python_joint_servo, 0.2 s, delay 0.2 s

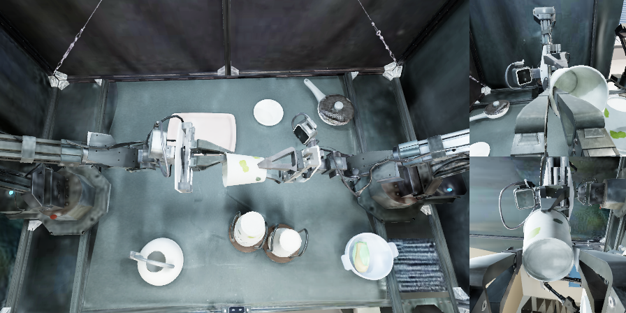R joints -1 -13 60 0 -57 91, -1 -55 273, 1 99 16, -1 16 -99, 49. L joints 10 -6 49 14 -52 -10, 27 10 286, -5 -99 15, -100 4 -2, 1. Camera -175 9 838, 34 -2 -94, -4 -100 1
right.servo_j([-0.024, -0.231, 1.041, 0.009, -0.988, 1.583])
right.gripper.move(0.049)
left.servo_j([0.167, -0.112, 0.849, 0.249, -0.913, -0.169])
left.gripper.move(0.001)

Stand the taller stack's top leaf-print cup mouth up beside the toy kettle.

right.servo_j([-0.024, -0.229, 1.038, 0.009, -0.988, 1.582])
right.gripper.move(0.061)
left.servo_j([0.166, -0.116, 0.850, 0.249, -0.910, -0.171])
left.gripper.move(0.000)
